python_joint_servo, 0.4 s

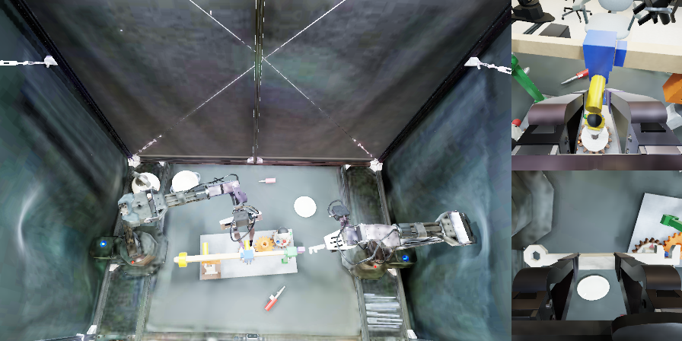R joints 4 -41 39 -4 84 82, -1 -293 200, 7 13 -99, -23 97 11, 35. L joints 24 17 1 -59 87 108, -8 28 206, -84 -23 -50, -27 96 1, 17. Camera -232 12 1256, 45 -1 -90, 1 -100 2
right.servo_j([0.073, -0.719, 0.681, -0.075, 1.469, 1.427])
right.gripper.move(0.035)
left.servo_j([0.424, 0.301, 0.021, -1.037, 1.525, 1.884])
left.gripper.move(0.017)

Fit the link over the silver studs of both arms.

right.servo_j([0.840, -0.225, 0.396, -0.410, 1.648, 1.739])
right.gripper.move(0.000)
left.gripper.move(0.002)
